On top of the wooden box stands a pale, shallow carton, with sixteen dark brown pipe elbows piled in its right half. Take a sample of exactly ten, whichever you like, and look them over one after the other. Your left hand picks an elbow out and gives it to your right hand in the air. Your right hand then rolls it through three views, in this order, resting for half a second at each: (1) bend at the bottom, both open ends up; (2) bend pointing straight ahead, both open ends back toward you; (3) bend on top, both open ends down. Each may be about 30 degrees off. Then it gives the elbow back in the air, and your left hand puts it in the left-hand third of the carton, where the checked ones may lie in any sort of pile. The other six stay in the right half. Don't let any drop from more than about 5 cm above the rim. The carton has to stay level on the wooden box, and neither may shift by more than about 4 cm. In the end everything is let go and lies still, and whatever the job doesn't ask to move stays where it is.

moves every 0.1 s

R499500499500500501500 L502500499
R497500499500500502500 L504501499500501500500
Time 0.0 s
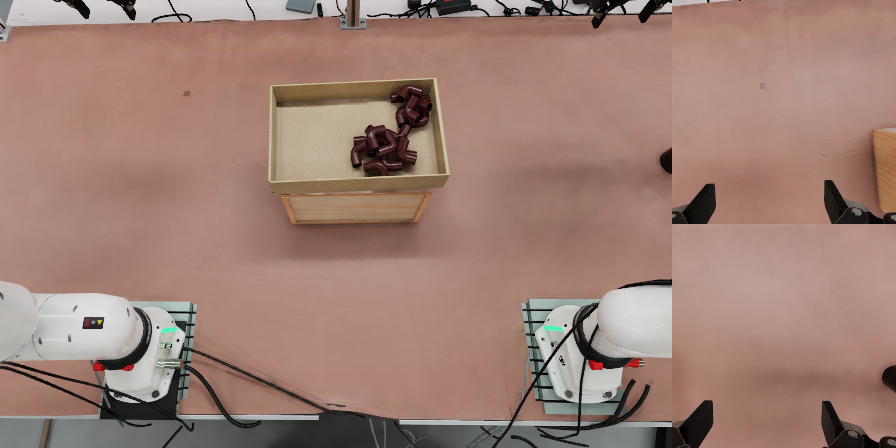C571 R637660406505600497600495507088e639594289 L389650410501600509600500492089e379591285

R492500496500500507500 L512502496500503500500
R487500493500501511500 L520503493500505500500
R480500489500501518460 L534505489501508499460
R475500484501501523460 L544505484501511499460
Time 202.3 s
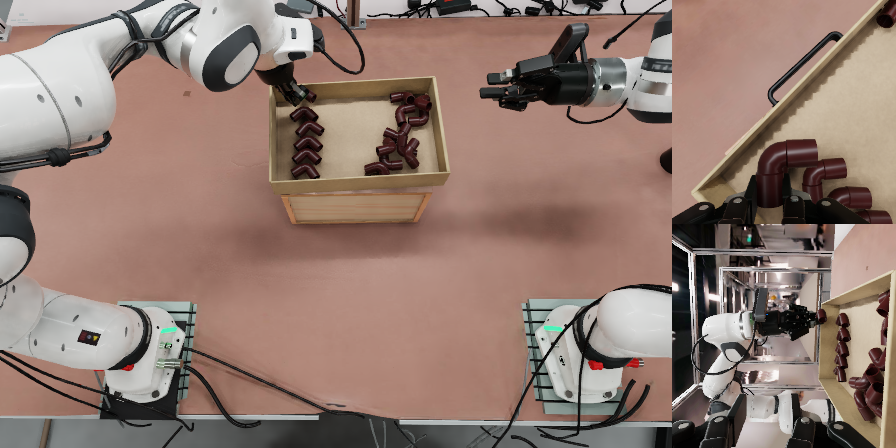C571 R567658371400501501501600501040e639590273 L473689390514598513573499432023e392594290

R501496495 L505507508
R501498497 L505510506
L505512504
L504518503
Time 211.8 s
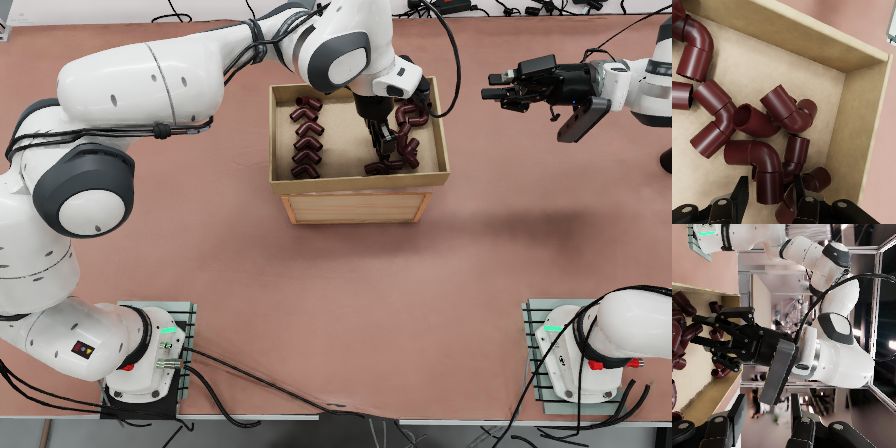C571 R567657371400501501499400500040e639590269 L522697360516595473530469410041e412614312

L499500500501500501460
L499499499501500501460
L499499499500500500476
L499499499500500500478
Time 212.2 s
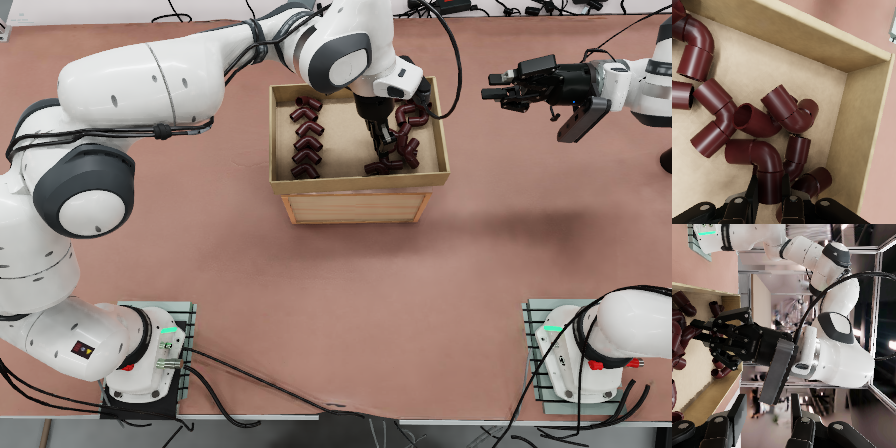C571 R567657371400501501499400500040e639590269 L522697360516595474530470410022e412613312

L499499500500500500478
L499499500500500500478
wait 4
L499498500
L499497500
L498487501
L497477502
R498500499 L493459506503505498490
R496500500 L489445509505511496490
R478500500 L479438513512525490490
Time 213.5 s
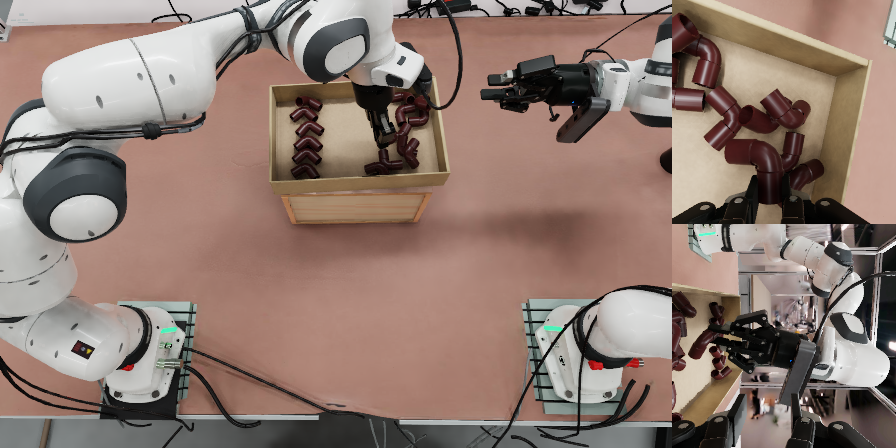C571 R567657370400501500499400500040e639590269 L521690361517596476528472408022e411612310

R461501501 L471436516519537486490
R436502502 L462444517524545485490
R419504502 L455454516528548486490
R410504503 L453462512530549488490
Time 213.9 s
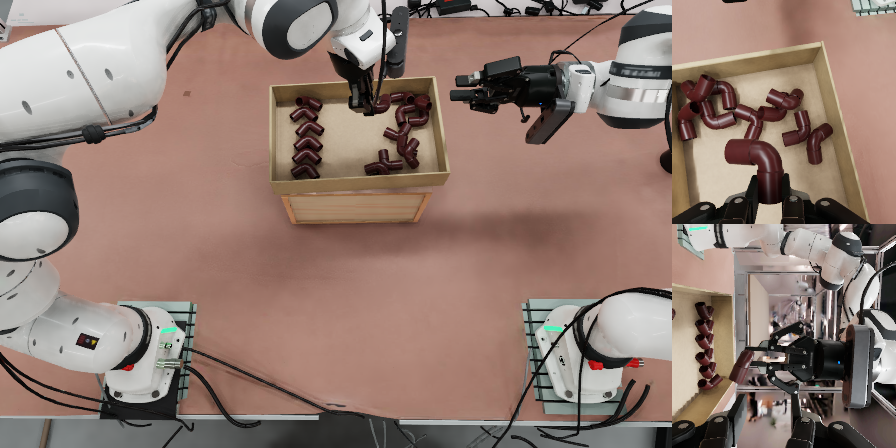C571 R552656370400500500500400500040e637590270 L514670369525596490486494401022e402603303

R408504504 L453467509531550490490
R423503507 L459474505530545493490
R437503509 L465479503528540496490
R463503512 L477488499519526498490
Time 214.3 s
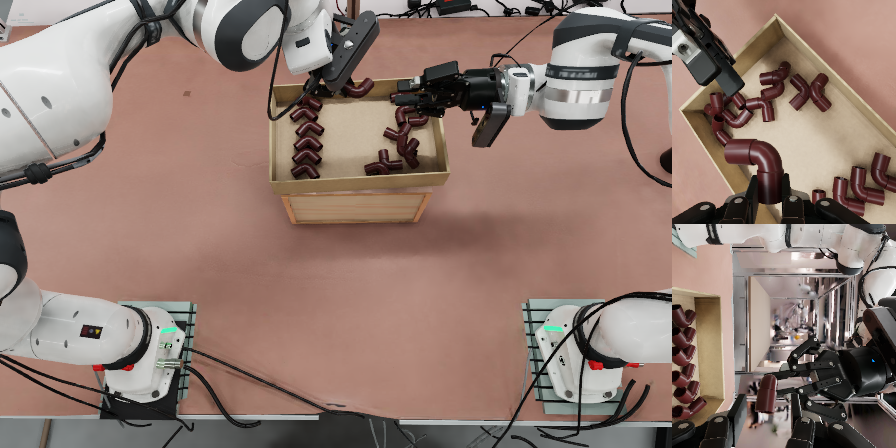C571 R524657368400501498499400500040e632591276 L502660374533594508440528425022e393593286

R482503513 L487494496511516498490
R496502512500503500500 L496498495505508498490
R501501510500504500500 L500499496501505498490
R502500508501503500500 L501498497500503497490
